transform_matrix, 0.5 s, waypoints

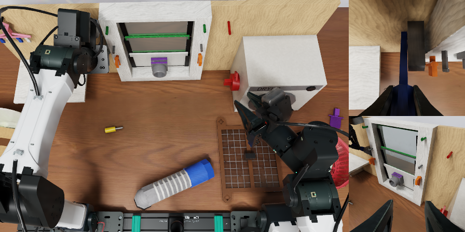R 263 -152 302, 82 54 -20, 55 -83 0, 32. L 412 215 233, 53 1 -85, 2 -100 0, 20. Camera 13 8 914, 33 0 -94, 0 -100 0
right matrix: 0.163 0.553 0.817 0.263 0.114 -0.833 0.542 -0.152 0.980 0.004 -0.199 0.302; gripper: 0.032
left matrix: 0.847 0.022 0.532 0.412 0.019 -1.000 0.011 0.215 0.532 0.001 -0.847 0.233; gripper: 0.020

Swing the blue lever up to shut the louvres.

left matrix: 0.832 0.022 0.554 0.418 0.019 -1.000 0.012 0.216 0.554 0.001 -0.832 0.241; gripper: 0.046
